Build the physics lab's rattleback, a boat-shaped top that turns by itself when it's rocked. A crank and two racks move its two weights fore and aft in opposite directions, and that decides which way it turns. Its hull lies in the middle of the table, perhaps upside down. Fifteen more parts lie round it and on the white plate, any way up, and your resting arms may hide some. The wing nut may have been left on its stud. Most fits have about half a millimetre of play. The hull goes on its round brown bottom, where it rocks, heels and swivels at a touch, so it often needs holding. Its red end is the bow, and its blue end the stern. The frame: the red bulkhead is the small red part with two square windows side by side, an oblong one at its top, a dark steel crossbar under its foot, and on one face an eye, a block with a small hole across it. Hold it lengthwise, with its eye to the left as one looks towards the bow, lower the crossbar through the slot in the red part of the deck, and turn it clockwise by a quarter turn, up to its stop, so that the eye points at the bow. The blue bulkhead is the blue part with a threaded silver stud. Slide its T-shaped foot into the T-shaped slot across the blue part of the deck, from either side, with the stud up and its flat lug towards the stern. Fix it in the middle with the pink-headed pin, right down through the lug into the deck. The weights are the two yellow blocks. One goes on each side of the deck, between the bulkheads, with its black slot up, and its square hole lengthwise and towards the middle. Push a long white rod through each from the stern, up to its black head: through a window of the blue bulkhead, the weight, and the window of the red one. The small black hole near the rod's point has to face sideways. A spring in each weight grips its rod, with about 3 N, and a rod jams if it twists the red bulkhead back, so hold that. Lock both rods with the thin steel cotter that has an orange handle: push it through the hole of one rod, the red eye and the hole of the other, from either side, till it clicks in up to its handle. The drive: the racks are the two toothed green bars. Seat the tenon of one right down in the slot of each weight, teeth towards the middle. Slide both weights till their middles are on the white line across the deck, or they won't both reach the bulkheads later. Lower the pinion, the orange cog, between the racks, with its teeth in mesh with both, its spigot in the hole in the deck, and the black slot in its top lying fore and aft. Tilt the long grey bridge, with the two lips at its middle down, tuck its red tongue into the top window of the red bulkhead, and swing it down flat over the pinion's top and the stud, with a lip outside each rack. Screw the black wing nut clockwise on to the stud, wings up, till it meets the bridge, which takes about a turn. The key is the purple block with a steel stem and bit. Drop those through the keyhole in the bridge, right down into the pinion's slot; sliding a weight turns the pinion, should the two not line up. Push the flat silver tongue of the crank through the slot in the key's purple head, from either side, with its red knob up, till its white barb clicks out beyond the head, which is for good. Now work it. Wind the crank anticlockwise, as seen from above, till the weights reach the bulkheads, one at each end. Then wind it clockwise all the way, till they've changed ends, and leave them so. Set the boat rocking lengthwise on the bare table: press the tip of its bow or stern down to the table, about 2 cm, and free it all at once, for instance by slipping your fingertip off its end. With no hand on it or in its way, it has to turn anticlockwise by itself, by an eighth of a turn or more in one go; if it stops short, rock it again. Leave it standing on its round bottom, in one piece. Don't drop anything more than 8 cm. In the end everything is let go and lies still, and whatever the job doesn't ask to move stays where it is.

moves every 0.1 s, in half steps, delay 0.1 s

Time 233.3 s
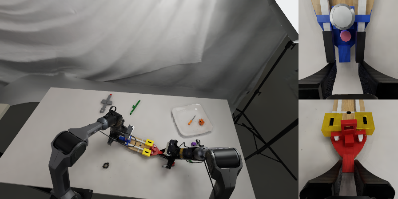C551 R524726334429565525534500594018 L461722355495600501466499406037

L543498488499498494500
L548498485499498494500
L550496484498498492500
L555496484498498492500
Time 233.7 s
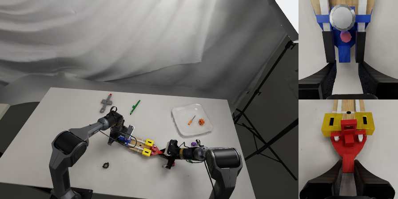C551 R524726334429565525534500594018 L461723355493600501466499406037

L560496482500500491500
L563496483500500491500
L561496483499500489500
L561496483498500487500
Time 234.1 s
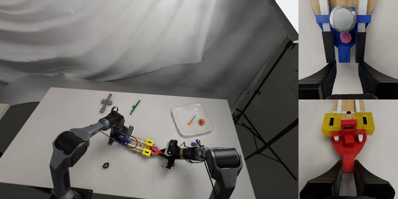C551 R524726334429565526534500594018 L461723355491600501466498406037

L561498483500500487500
L561498483500500487500
L561496483500500487500
L561496483500500487500
L561498483500502487500
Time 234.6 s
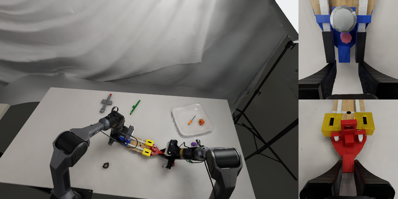C551 R524726334429565526534500594018 L461723355491600501467498406037

L561498483500502487500
L566498481500502487500
L573498480500502487500
L573498480500502487500
L578498477500502487500
L582498476499502485500
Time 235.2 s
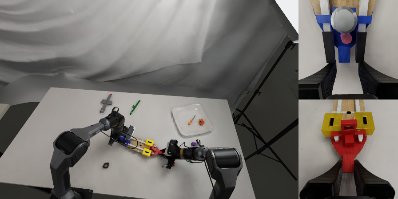C551 R524726334429565526534500594018 L461723355490600501468498405037

L583498475499504485500
L582498476499504485500
L580498476498504483500
L580498476498504483500
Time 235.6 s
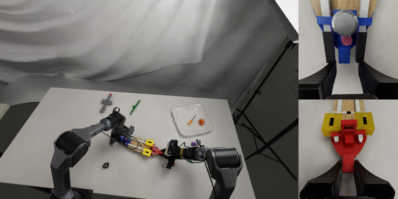C551 R524726334429565526534500594018 L461723355489599502469498405037

L578498477498504483500
L578498477498504483500
L576498478498504483500
L576498478498504483500
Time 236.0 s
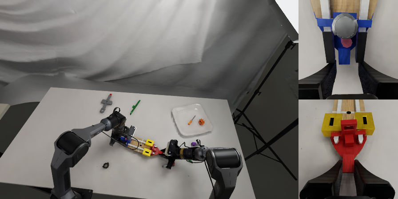C551 R524726334429565526534500594018 L462723355489599501469498405037

L574498479498504483500
L574498479498504483500
L573498480498504483500
L573498480499504485500
L571498481499504485500
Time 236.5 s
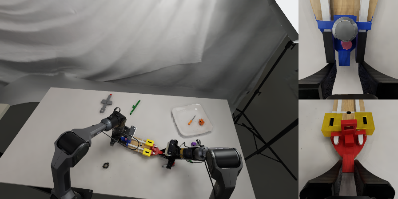C551 R524726334429565526534500594018 L463723354490599501469498405037

L570498479499504485500
L570498479499504485500
L569498482499504485500
L569498482499504485500
L566498481499504485500
L565498482499504485500
L566498481499504485500
L573498480499504485500
L576498478499504485500
L578498477499504485500
L583498475499504485500
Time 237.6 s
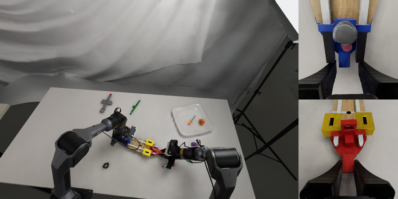C551 R524726334429565526534500594018 L463723354489599501469498405037

L590498474498504483500
L590498474498504483500
R496500497 L589498472500506482500
R496500497 L587498473500506482500
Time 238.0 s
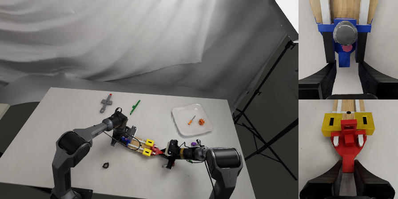C551 R524726334429565526534500594018 L463722354488599501469497405037

R496500497 L587498473499506480500
R495500498 L587498473499506480500
R495500498 L587498473499504480500
R495500498 L587498473499504480500
R495500498 L587498473499504480500
R495500498 L587498473499506480500
R495500498 L574496479499506480500
R495500498 L563492483499506480500
R495500498 L552486488499506480500
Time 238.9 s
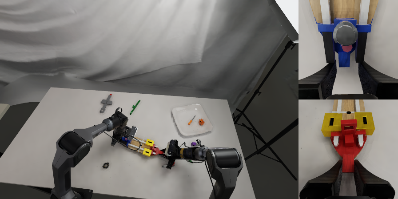C551 R525726334429565526534500594018 L463722354488599501469497405037

R495500498 L540482491499506480500
R495500498 L532478493499496480513
R495500498 L524474495499488480513
R495500498 L527472496500474478507
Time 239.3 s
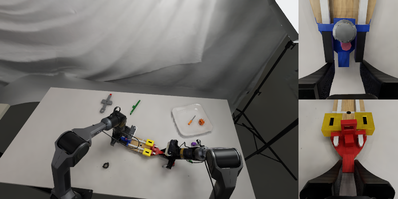C551 R525726334429565526534500594018 L464722354492600499470496405046

R495500498 L530470497500466478500
R496500497 L530472497498458479500
L531472496497454479500
L530472498497454479500
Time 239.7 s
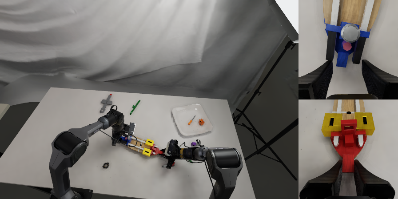C551 R524726334429565526534500594018 L465720353500600496487496401050

L530470498497454479500
L531468500497454479500
L532466502495452480500
R497500495500502500490 L534464501494452478500
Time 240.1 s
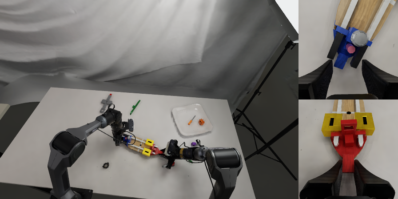C551 R524726334429565526534500594018 L467719353508599494512493401050

R498500492500506500490 L535462503494452478500
R495502485500514500490 L535460503494454478500
R496502478500520500490 L531460505492454479500
R492502470500528500490 L525460506491454482500
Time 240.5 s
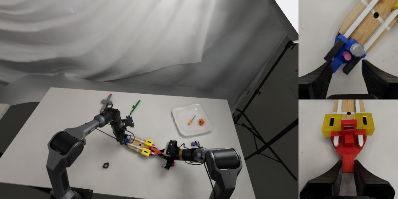C551 R523726333430565529539501592018 L470717352518598492535486407050

R491502469500532500490 L523460506489454483500
R489502468499536498490 L523460506489454483500
R490502471501534497490 L521460506489456483500
R496502478501524497490 L518464505493466486500
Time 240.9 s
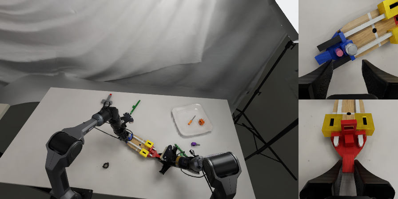C551 R520726328436565541555502583018 L473714352526596491555478420050

R498502483501520497490 L518464505493470486500
R497502486501518497490 L518466505494472487500
R499502485501518497490 L516466505491470487500
R501502488501514497490 L517464507491470487500
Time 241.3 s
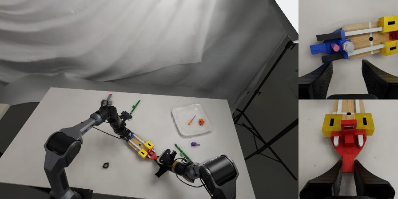C551 R517726326441565548564501576018 L474712353532594491566471431050

R503502492501510497490 L518462509491468487500
R505502493499508498490 L520460508491470487500
R507504496 L516464505495480489500
R510504497 L512470505498488492500
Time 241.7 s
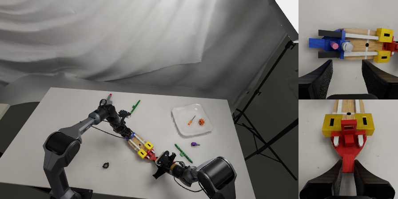C551 R516726324444565552569501573018 L476710353537592490575464444050

R510502497 L509474505501494493500
R508502498 L507476505504496494500
R508502498 L507476505504498494500
R508504498 L507476505504498494500
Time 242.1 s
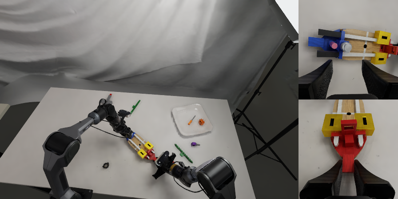C551 R516726324444565552569501572018 L476709353539592491576462446050

R508504498 L506482504
R508502498 L504488503
R506502499 L503494501
R505504497
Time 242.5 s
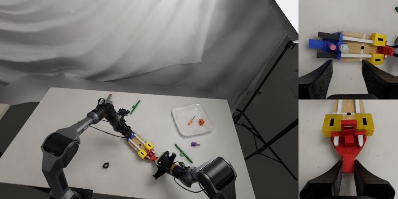C551 R517726324445565552569500573018 L477706354541591492575461447050

R504504498
R502504499
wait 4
L505492502494486496500
L511484504488474493500
L513476505483464488500
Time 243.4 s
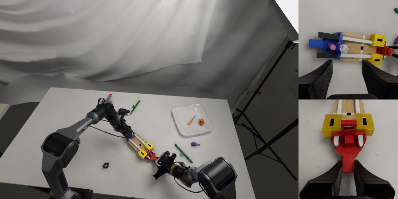C551 R517726324445565552569500573018 L478706354542590492576460450050

L514474506480460486500
L514472506479458484500
L514472506479458484500
L513472509479460484500
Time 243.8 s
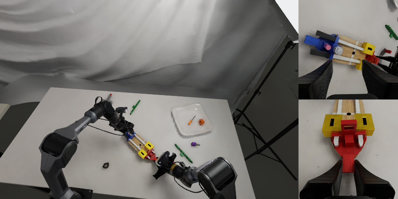C551 R517726324445565552569500573018 L480702355550586493582450472050

L513470509479462484500
L513470509476462483500
L513468509476462483500
L514466511476462483500
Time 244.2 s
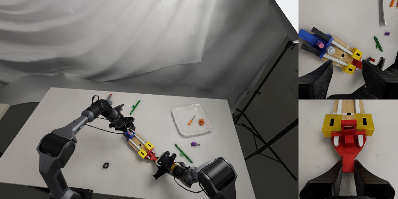C551 R517726324445565552569500573018 L482697357559581495581441496050

L512466512476462483500
L511464513475462481500
L511464513475464481500
L512462514473464482500
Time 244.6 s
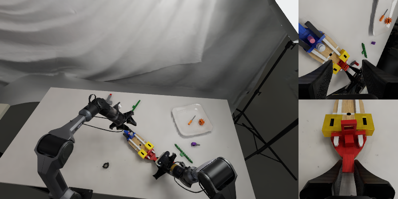C551 R517726324445565552569500573018 L484691359567574499573435521050

L512462514472466480500
L510460515472466480500
L508460516472466480500
L508458516472466478500
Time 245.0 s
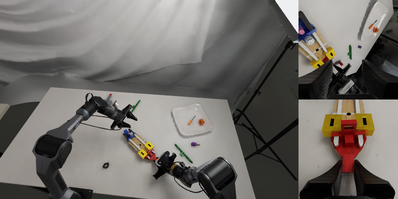C551 R517726324445565552569500573018 L485685361574567502559433544050

L506456517472468478500
L504456518472468478500
L504454518471470477500
L503456516472472478500
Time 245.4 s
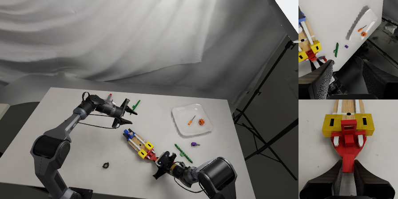C551 R517726324445565552569500573018 L486679364581559507542435564050

L503462514475476481500
L502468513479480484500
L499480507488488488500
L499484507489490492500
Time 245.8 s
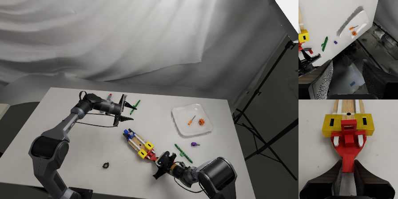C551 R517726324445565552569500573018 L487673367585552511526441577050

L499484507489490492500
L499484507488490490500
L499482507488490490500
L499480507488490490500
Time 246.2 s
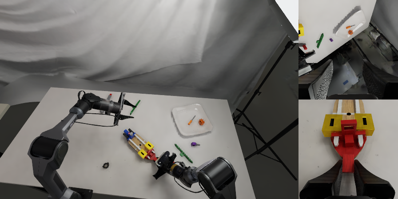C551 R517726324445565552569500573018 L486670368587548513519444581050

L500484504489492492500
L499490503494496496500
L500496500
hold
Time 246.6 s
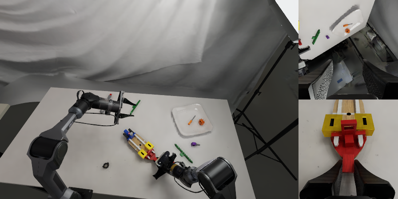C551 R517726324445565552569500573018 L486668369588546514514447584050

hold
hold
R500500500500500500514
hold
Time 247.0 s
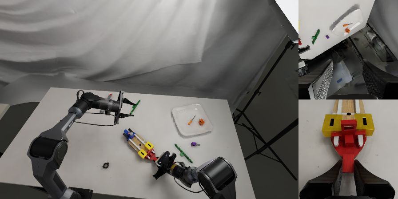C551 R517726324445565552569500573019 L486668369588546514513448584050

hold
R499498498500498500492
R499498498500498500491
R499498498500498500494
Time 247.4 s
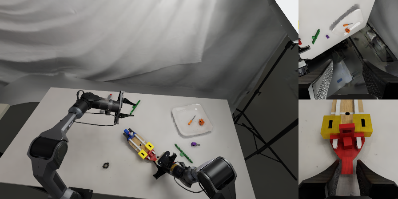C551 R517726324445565553570500572025 L487668369588546514513448584050

hold
hold
hold
hold
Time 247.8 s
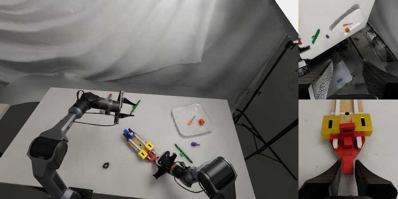C551 R517726324445565553569500572022 L487668369588546514513448584050

hold
hold
hold
R500500500500500500522
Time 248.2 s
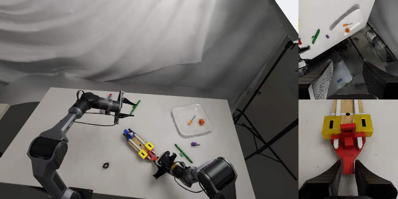C551 R517726324445565553569500572022 L486668369588546514513448584050

R500502500500500500522
R500502500500500500513
hold
hold
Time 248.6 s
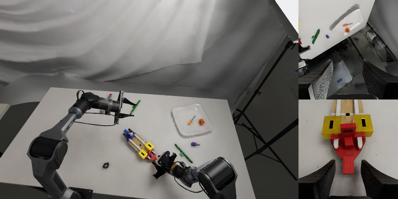C551 R517726324445565553569500572043 L486668369588546514513448584050

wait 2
R511486490
R521472483
R531454481498508501500
R534448479495514503500
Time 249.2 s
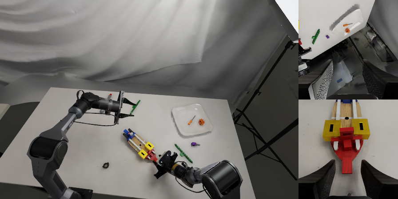C551 R518722324444563554569500572043 L486668369588546514513448584050

R531450500491526504512
R528454520488534508512
R526464548485540505507
R523466569485544505500
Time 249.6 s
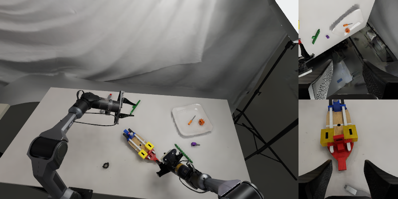C551 R523714325450564559578504562054 L486668369588546514513448584050

R517476556488534503500
R520482559487532502500
R525488568486530498500
R525492568485528496500
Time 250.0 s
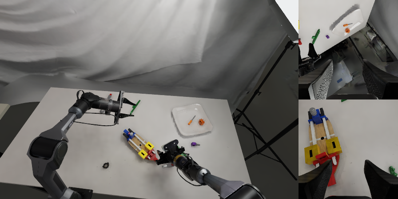C551 R526709335461567563588508546054 L486668369588546514513448584050

R526494572481530498500
R529494573479534497500
R527496560481530498500
R530494561479530499500
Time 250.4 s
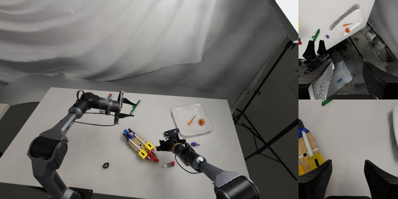C551 R530707348472573563595510530054 L486668369588546514513448584050

R532492565478532500500
R525494550480526501500
R527490551478528504500
R531490554474530506500
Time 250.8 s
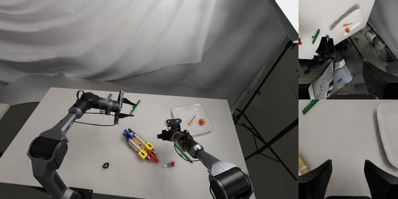C551 R534705358482578559598512514054 L486668369588546514513448584050

R536484560469534509500
R535480558467534510500
R541486556466534508500
R546492553464534509500
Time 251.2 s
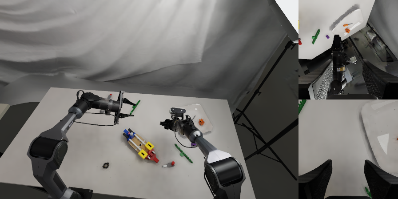C551 R540702370489586550598516493054 L486668369588546514513448584050

R559506547467534505500
R567516541470534503500
R557518530476526501500
R559522525479526499500
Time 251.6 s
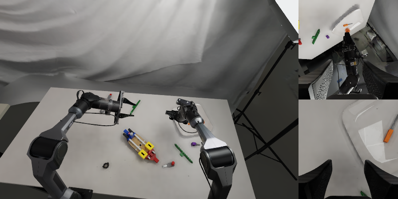C551 R550703379495593537595516473054 L486668369588546514513448584050

R565524524480526496500
R569526522481526494500
R576528518480526492500
R574528515481526494500
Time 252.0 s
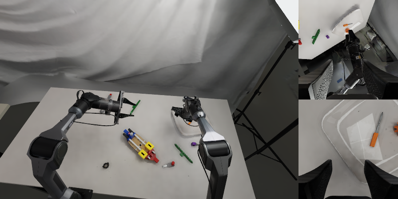C551 R560707384501596529590511458054 L486668369588546514513448584050

R570526510483524493500
R551518504487518495500
R538518501489514496500
R530520501492510497500
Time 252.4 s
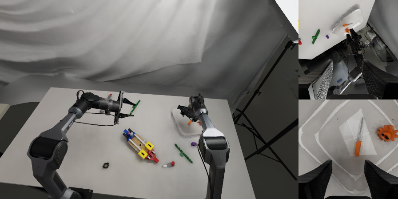C551 R570711387507598521585505447054 L486668369588546514513448584050

R525522501494510496500
R522520500494508496500
R518516500495508498500
R515512499495506498500
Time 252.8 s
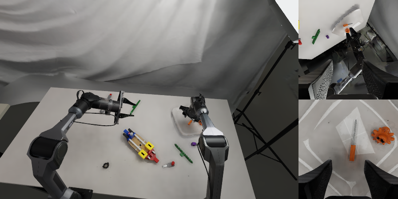C551 R574715388509598518582503443054 L486668369588546514513448584050

R514510497495506498500
R516510497495504498500
R516510497495504498500
R512508497496504497500
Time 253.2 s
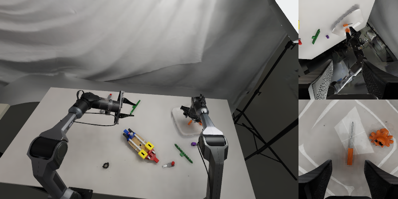C551 R576717388510598516581502441054 L486668369588546514513448584050

R507502496
R503500496
R502500495
R502500495
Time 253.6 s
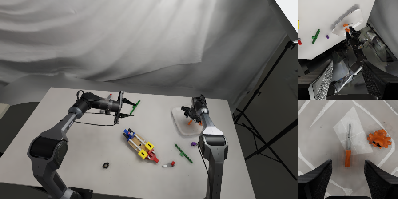C551 R577718388511598516580501440054 L486668369588546514513448584050

R500498496
R500498496
hold
hold
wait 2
